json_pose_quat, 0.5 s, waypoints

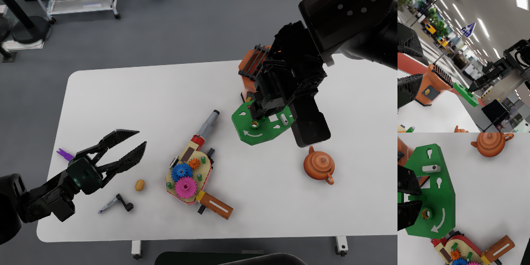R 487 -88 232, 13 12 -99, -31 95 7, 8. L 426 198 239, 59 -81 1, -58 -43 -69, 28. Camera 155 -3 854, 42 9 -90, 3 -100 -9
{"right": {"position": [0.487, -0.088, 0.232], "rotation": [0.072, -0.155, 0.984, 0.047], "gripper": 0.008}, "left": {"position": [0.426, 0.198, 0.239], "rotation": [0.063, 0.462, -0.532, 0.706], "gripper": 0.028}}

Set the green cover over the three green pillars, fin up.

{"right": {"position": [0.399, 0.072, 0.201], "rotation": [0.094, -0.398, 0.910, 0.063], "gripper": 0.000}, "left": {"rotation": [0.064, 0.462, -0.532, 0.707], "gripper": 0.029}}
